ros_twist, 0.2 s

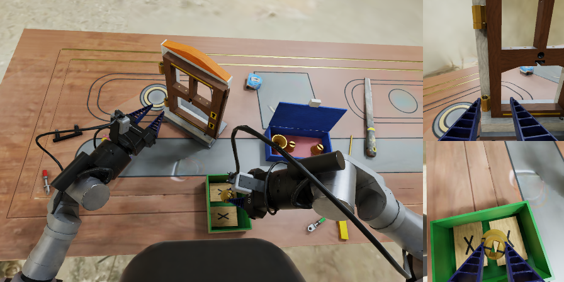R 277 -123 89, 11 63 -77, 98 -18 -1, 27. L 523 86 137, 82 -58 3, -58 -82 0, 41. Camera 141 -7 723, 43 -10 -90, -5 -99 9

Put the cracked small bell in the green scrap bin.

right_twist: {linear: {x: 0.001, y: 0.002, z: -0.028}, angular: {x: 0.00, y: 0.00, z: 0.00}}
right_gripper: {position: 0.000}
left_twist: {linear: {x: 0.000, y: 0.000, z: 0.000}, angular: {x: 0.00, y: 0.00, z: 0.00}}
left_gripper: {position: 0.041}
